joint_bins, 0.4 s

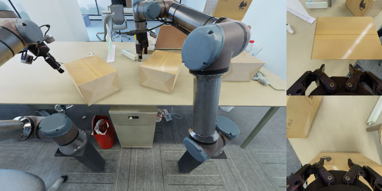R joints 119 -68 60 -78 -94 144, 488 -12 178, -4 -10 -99, 91 -41 0, 87. L joints 88 -126 115 -91 -102 -134, 291 485 178, 18 -20 -96, -75 -66 0, 88. Camera -278 -18 514, 72 1 -69, 1 -100 0

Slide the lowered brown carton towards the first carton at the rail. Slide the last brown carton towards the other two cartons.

127 125 144 115 128 127 255 126 127 140 116 128 126 255
